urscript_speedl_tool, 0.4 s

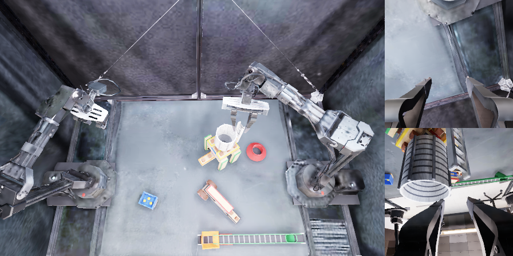R 156 773 331, -8 86 -50, 98 -2 -18, 29. L -383 820 374, 0 100 0, -94 0 34, 55. Camera 1056, -2 92 40, 100 2 0

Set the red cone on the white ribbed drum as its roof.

speedl(in_tool([-0.004, 0.095, -0.034, -0.16, 0.37, -0.55]), a=5) # right
rq_move(125) # right
speedl(in_tool([0.000, 0.000, 0.000, 0.00, 0.00, 0.00]), a=5) # left
rq_move(17) # left
